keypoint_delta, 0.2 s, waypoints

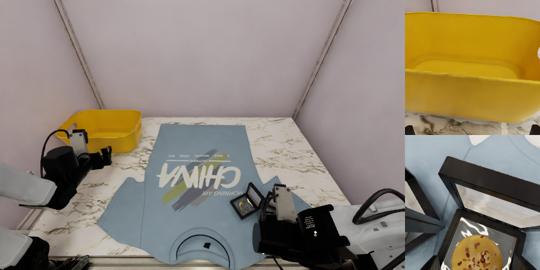R 232 529 228, 8 74 67, 99 -1 -11, 59. L -414 464 456, -12 24 96, 99 -3 13, 94. Camera 561, 1 64 77, 100 -1 0

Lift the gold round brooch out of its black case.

R502501500507501500498498502 L500500500
